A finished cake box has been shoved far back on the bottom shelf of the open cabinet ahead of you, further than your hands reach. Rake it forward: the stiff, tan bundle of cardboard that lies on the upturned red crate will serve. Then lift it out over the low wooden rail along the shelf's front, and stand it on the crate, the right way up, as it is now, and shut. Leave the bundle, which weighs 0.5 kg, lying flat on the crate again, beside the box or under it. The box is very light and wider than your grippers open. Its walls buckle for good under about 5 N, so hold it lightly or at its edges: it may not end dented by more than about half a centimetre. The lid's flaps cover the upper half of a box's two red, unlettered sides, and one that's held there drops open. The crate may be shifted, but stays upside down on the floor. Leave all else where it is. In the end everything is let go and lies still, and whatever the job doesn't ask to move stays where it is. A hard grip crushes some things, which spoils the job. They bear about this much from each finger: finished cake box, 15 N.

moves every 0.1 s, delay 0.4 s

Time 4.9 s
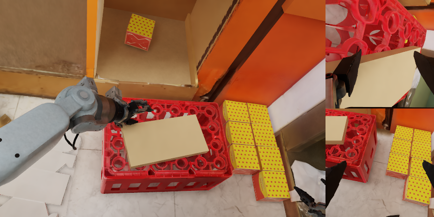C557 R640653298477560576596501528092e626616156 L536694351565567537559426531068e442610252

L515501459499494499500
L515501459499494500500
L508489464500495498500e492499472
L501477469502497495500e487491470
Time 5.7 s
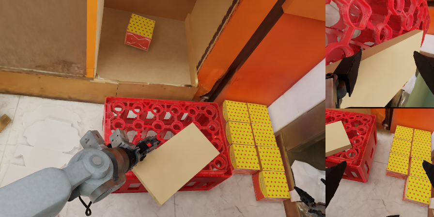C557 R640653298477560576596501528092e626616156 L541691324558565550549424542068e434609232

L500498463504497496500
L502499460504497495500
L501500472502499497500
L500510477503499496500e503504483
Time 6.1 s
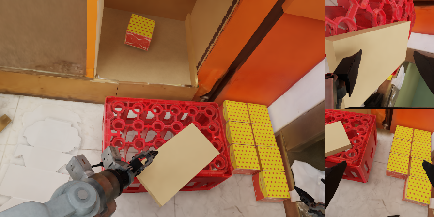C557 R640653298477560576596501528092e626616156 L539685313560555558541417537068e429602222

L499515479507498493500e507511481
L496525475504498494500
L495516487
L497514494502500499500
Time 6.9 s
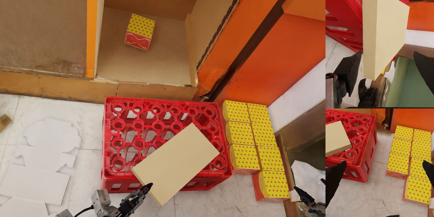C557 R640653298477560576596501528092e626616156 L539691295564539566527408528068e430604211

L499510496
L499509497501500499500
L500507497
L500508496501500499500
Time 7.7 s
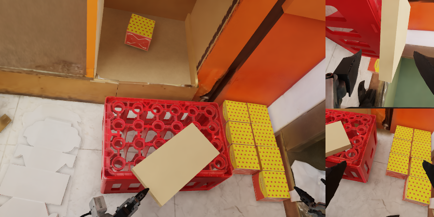C557 R640653298477560576596501528092e626616156 L538699293565532569522405523068e434610209

hold
hold
hold
hold
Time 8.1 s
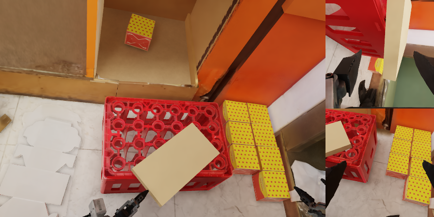C557 R640653298477560576596501528092e626616156 L538700292566532569522405523068e435612209

L504500511500504500500
L507500520501507500500
L506498524502506500500
L503500513
L504500509
L508501507
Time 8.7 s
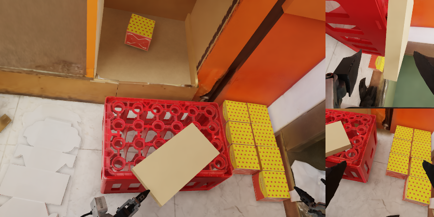C557 R640653298477560576596501528092e626616156 L540700296569531565523405521068e435612210

L509499508
L506499506
L505500505
L505500505
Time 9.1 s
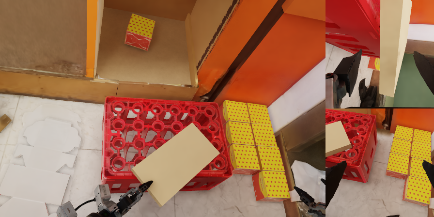C557 R640653298477560576596501528092e626616156 L542701300571531563524405520068e436614213

L505499505
L505499504
L504500504
L502500502500500500460
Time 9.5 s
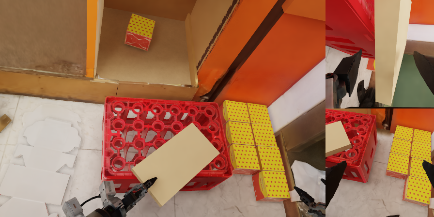C557 R640653298477560576596501528092e626616156 L545701303571531563524405520068e438616214

L500500501500500500460
L500499500500500500460
L500499500500500500461
L500500500500500500466e502502496
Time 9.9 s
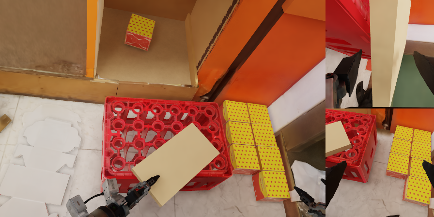C557 R640653298477560576596501528092e626616156 L546701304571531563524405520058e438617215

L501500500500500500466e502502496
L500500500500500500466
hold
hold
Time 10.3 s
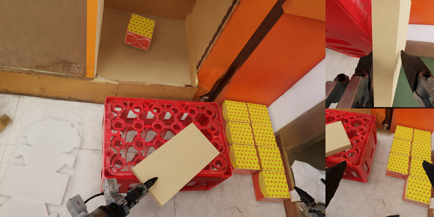C557 R640653298477560576596501528092e626616156 L546701304571531563524405520035e439617215

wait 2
L501485501503500496490
L503470502506500493490
L503461504506500493468
L503459504505500494472
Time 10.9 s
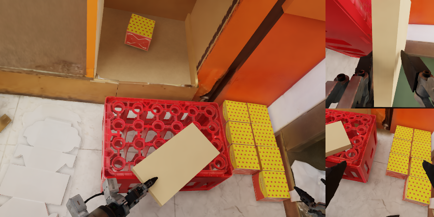C557 R640653298477560576596501528092e626616156 L546701304571531563524405520035e438617214

L499456508502499497475e489485492
L496455511499498501478e486480492
L497455524500494500478
L498462532500491499478
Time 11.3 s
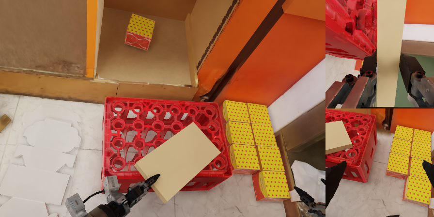C557 R640653298477560576596501528092e626616156 L547688305573520565516402513023e436614213

L496473531498491499490
L495474533499490500490
L494474536499489500490
L495475535499489499490
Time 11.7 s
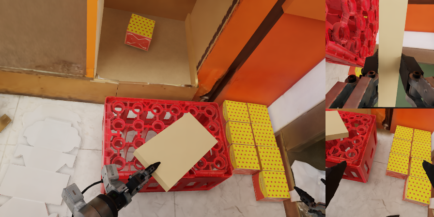C557 R640653298477560576596501528092e626616156 L543677312566527570518404520023e433610211

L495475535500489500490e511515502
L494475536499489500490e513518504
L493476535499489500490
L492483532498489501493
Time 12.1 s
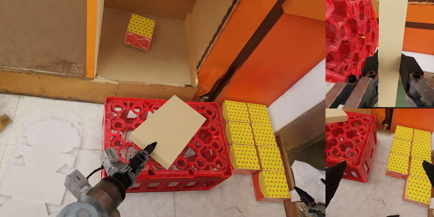C557 R640653298477560576596501528092e626616156 L539672325554533578517406528023e435612213

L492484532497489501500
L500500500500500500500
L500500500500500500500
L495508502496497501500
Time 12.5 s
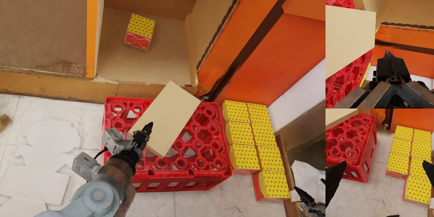C557 R640653298477560576596501528092e626616156 L535665339539537584513407534000e439618215

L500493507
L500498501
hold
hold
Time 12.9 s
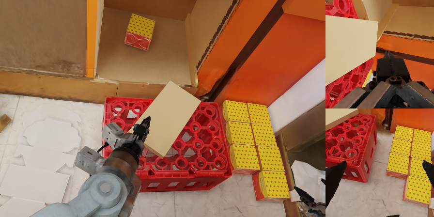C557 R640653298477560576596501528092e626616156 L534665342535539585513408537000e441620218

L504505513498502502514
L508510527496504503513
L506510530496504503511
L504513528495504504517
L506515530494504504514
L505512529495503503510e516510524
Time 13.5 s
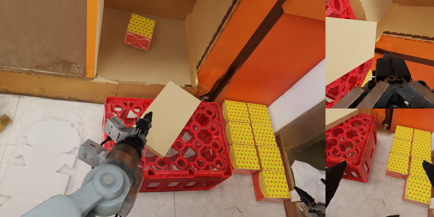C557 R640653298477560576596501528092e626616156 L536666347537542583516409539009e443622223

L505513529495504503516e517509524
L505515532495504504514
L502511531496503504510
L504514528495504504516
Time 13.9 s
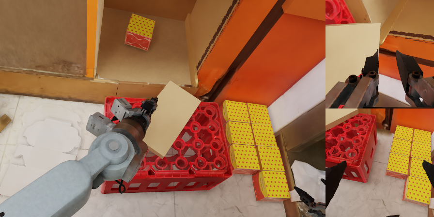C557 R640653298477560576596501528092e626616156 L539671358540550577523413545025e448625234

L505516529494504503514
L504513528495503503510
L500509516497501502500
L501508512498501502514
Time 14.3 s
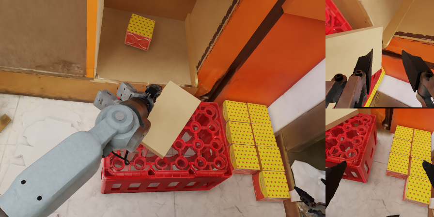C557 R640653298477560576596501528092e626616156 L542675368542556571529417548039e453626244

L503509513497502502514
L503506514498502502510e513502513
L500506511498501502500e511502509
L500506509
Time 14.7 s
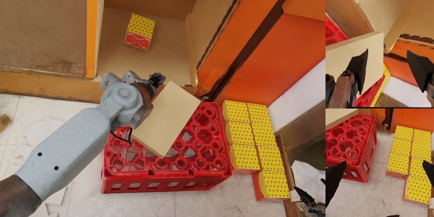C557 R640653298477560576596501528092e626616156 L544679378543562565535422552054e459626254

L500503509499501500500
L500503507
L500503507499500501500
L502503506
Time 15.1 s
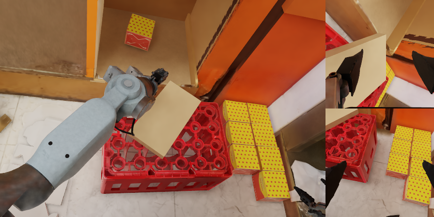C557 R640653298477560576596501528092e626616156 L545681382543565563538424553064e463626259

L502503506499501501500
L500504503
L499502502
hold
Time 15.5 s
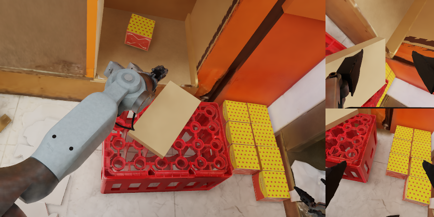C557 R640653298477560576596501528092e626616156 L545682385544566561538425554064e465626261

hold
hold
hold
hold
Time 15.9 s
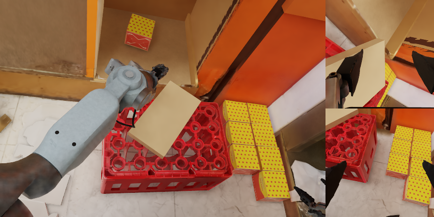C557 R640653298477560576596501528092e626616156 L545683386543567561539425554064e466626263

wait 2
L503515503
L506529506
L503525503
L504519497499501501500
L510517493500503500500
L518513482500505500500
L519507475499506500500
L525503469499507500500e500509486
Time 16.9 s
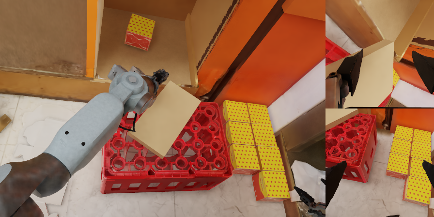C557 R640653298477560576596501528092e626616156 L548691387544567560540426553064e470627263

L525501470500507500500e501509486
L526499471500507499500
L525499471500508499500
L524500470500508500500
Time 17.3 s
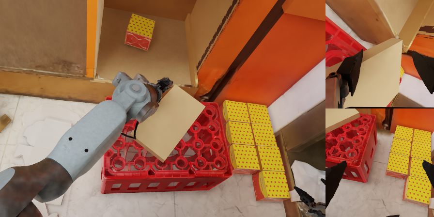C557 R640653298477560576596501528092e626616156 L554694379548567557544426550064e470629261

L523501470500507500500
L524501470500507500500
L524502469499507500500e504508489
L524501469499507500500e505508488
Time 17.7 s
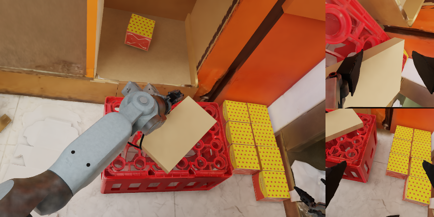C557 R640653298477560576596501528092e626616156 L564694368553567552549425546064e470631257

L525500470500507499500
L523497472500507499500
L521496472500507499500
L502482474503503496500
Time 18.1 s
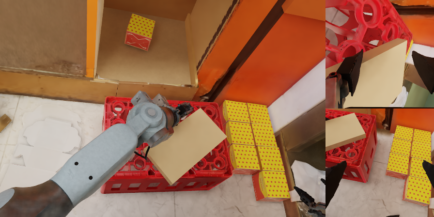C557 R640653298477560576596501528092e626616156 L572695357558567546553426541064e470633254

L484470476505499493500
L478478474504498494500e473498461
L483488471503498496500e479499462
L484497467502499497500
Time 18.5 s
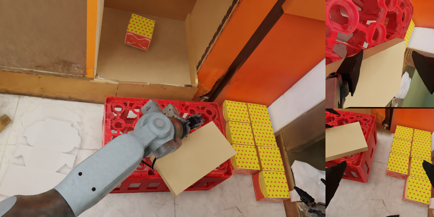C557 R640653298477560576596501528092e626616156 L578691347563565543554424536064e467633248

L489497480
L488496481502499498500
L484495475503498497500
L480500468501498497500
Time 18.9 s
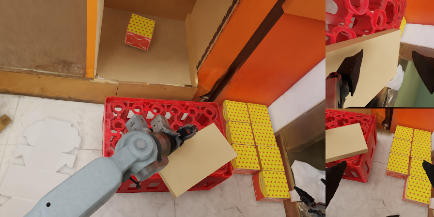C557 R640653298477560576596501528092e626616156 L570687335566559547548419534064e457632235

L489497480
L488496481502499498500e490492476
L484495476503498497500e486488470
L480501467501498498500
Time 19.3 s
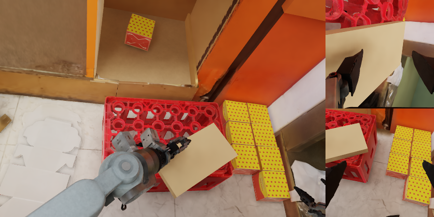C557 R640653298477560576596501528092e626616156 L563687325567556550545417533064e450628225

L488498480
L488497481502499499500
L484495476503498497500
L480500468502499498500
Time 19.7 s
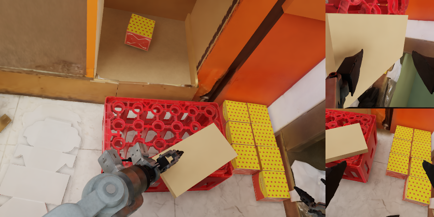C557 R640653298477560576596501528092e626616156 L557686315567552552541415532064e444623215

L488499480
L490508484503499496500e498493483
L490513483505499493500e502497481
L486526479503499496500
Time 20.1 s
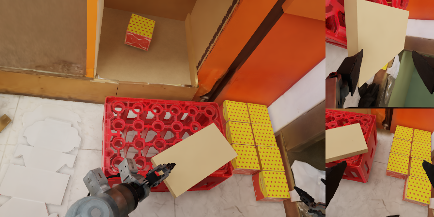C557 R640653298477560576596501528092e626616156 L551686305568549555538413530064e439617207

L491515490
L495514495501499498500
L498513497503499497500
L497518494502500498500
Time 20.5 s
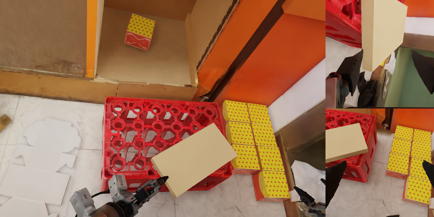C557 R640653298477560576596501528092e626616156 L547690298571540558532409525064e438613201

L498515495502500498500
L497511498501500498500
L498509498501500498500
L498507499
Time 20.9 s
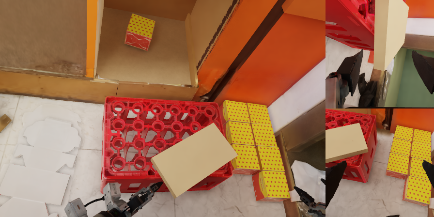C557 R640653298477560576596501528092e626616156 L546695296572536560528407523064e439615200

L499508498501500499500
L499506499
L499507499501500499500
L500503499
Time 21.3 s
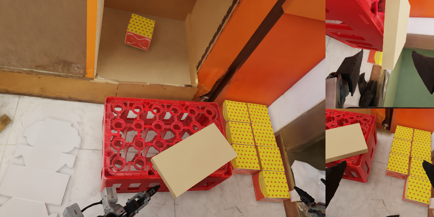C557 R640653298477560576596501528092e626616156 L546699295573533560526406521064e441617199

L499502499
hold
hold
L497480508496502506500
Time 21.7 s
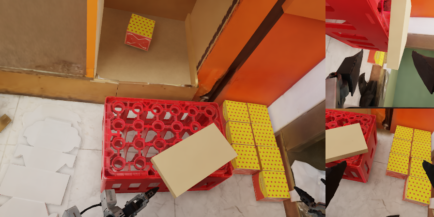C557 R640653298477560576596501528092e626616156 L546701295573531561524405520064e442618199

L495460516491505513500
L502451530494503510500
L511461534496501506500
L510476528495501506500
L509482534497499504500e513519514
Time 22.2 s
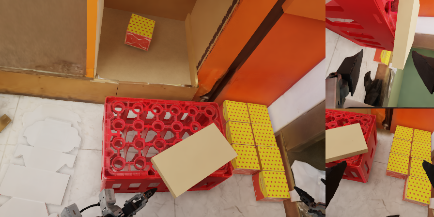C557 R640653298477560576596501528092e626616156 L543697297570545555535411528064e439616202

L512490537498497503500e520527513
L512496536498497503500
L505497525
L505498524499498502500
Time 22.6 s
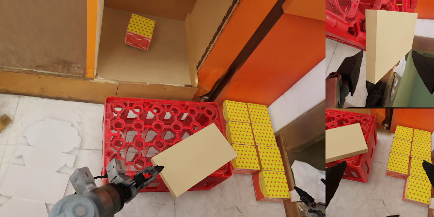C557 R640653298477560576596501528092e626616156 L546687310566555551544417534064e438615209

L508502529497497504500
L511497537497497503500
L507498524498498502500
L509508520498499502500e519514515
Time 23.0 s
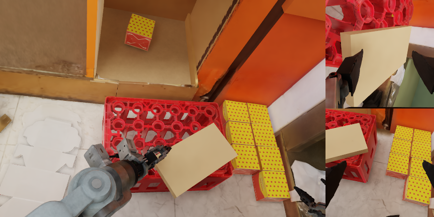C557 R640653298477560576596501528092e626616156 L549686320563558552545419537064e444623215

L514519520497500503500e526517520
L511514517498500503500
L510514504499503502500
L514516494499505502500
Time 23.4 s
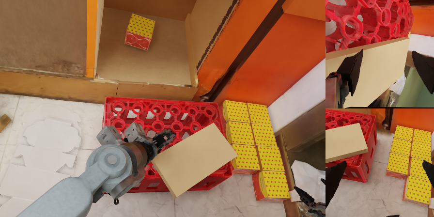C557 R640653298477560576596501528092e626616156 L553686332558563551548422541064e451629224

L515512483499506501500
L514503477499507500500
L503487475501504497500
L493472479504501494500
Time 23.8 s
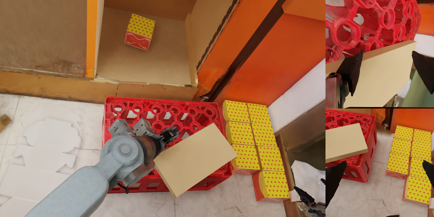C557 R640653298477560576596501528092e626616156 L560693335558566547552425541064e457633229

L489476476505499494500e482489464
L491486470505497494500e487490458
L493494463504497494500
L495496478502498497500
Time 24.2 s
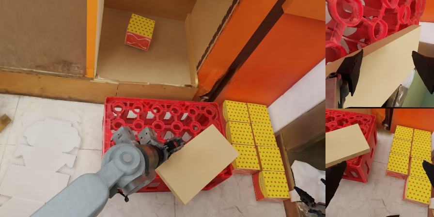C557 R640653298477560576596501528092e626616156 L561689326563563545552423537064e455632223

L496497479502498497500
L494495473504497496500
L493501462503497496500
L496498476503498497500
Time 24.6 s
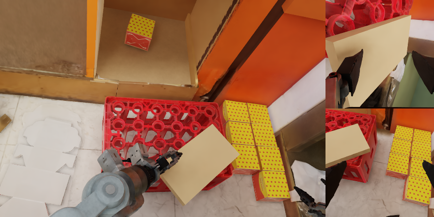C557 R640653298477560576596501528092e626616156 L558686316565557550545418534064e449627211

L496508480504499495500
L495514481506499493500
L491526476503498495500e506497478
L494517486e506500485
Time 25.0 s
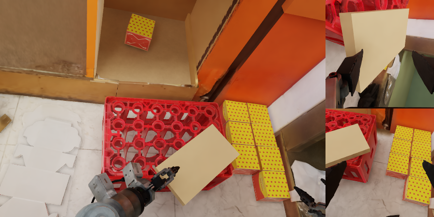C557 R640653298477560576596501528092e626616156 L555686303566550555539414532064e445621200

L496514494502499498500
L497512500504500497500
L496518497502500498500
L498515497501500498500
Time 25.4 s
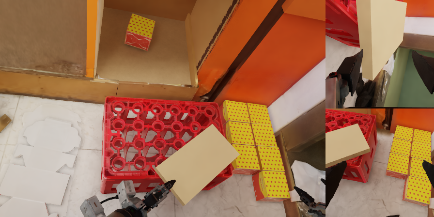C557 R640653298477560576596501528092e626616156 L554692296569541559531409527064e446620194

L498511497501500498500
L498509498502500499500
L499508498501500499500
L500507499501500499500
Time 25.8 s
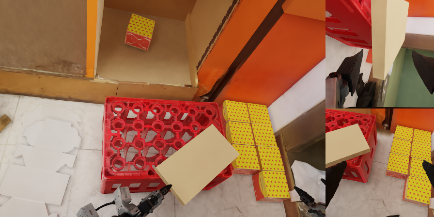C557 R640653298477560576596501528092e626616156 L553696296571535561527406523064e448621193

L499506499501500499500
L499507499501500498500
L499505499
L499503499
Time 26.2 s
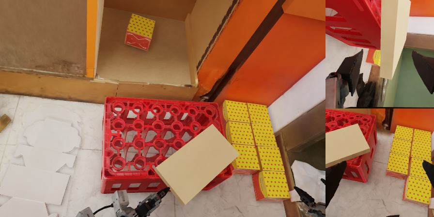C557 R640653298477560576596501528092e626616156 L553699295572532562525405521064e449623193

hold
hold
hold
L508499509
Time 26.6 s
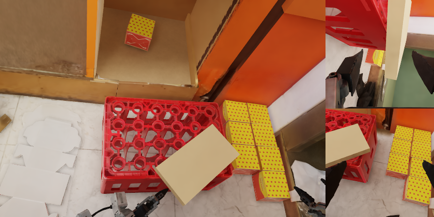C557 R640653298477560576596501528092e626616156 L553701295572531562523405520064e451624193

L516499517
L512498514
L509500510
L511502510
L513499512
L507500507
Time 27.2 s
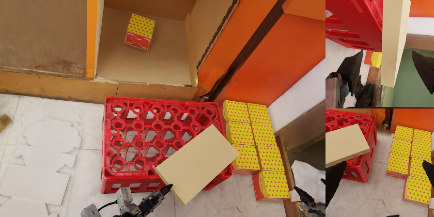C557 R640653298477560576596501528092e626616156 L557700299572530562523405519064e453627195

L505501505
L506501505
L506500506
L505500505
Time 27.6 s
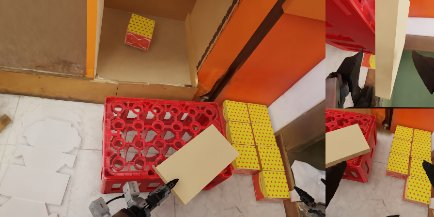C557 R640653298477560576596501528092e626616156 L561700303572530562523405520064e456630197

L505501504
L505501504
L505501504
L503500503
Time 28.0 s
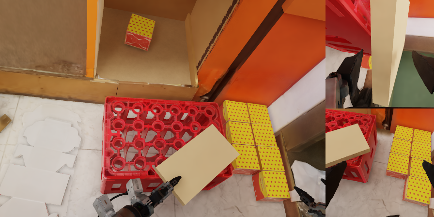C557 R640653298477560576596501528092e626616156 L563700305572530562523405520064e458632198

L502500501500500501460
L500501501500500501460
L501499501500500500460
L501498501500500499464e503501497
